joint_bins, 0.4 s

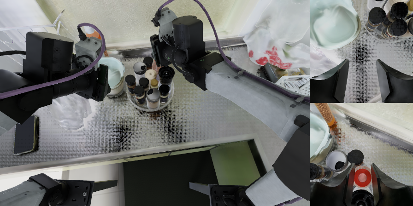R joints 32 108 83 1 -4 -2, 469 -8 183, 74 54 -41, 59 -81 0, 29. L joints -24 75 65 -36 0 0, 319 166 190, 64 -29 -71, -41 -91 1, 49. Camera 65 -13 618, 42 1 -91, 3 -100 0

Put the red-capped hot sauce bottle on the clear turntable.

128 128 128 129 128 128 44 128 128 128 128 128 128 143
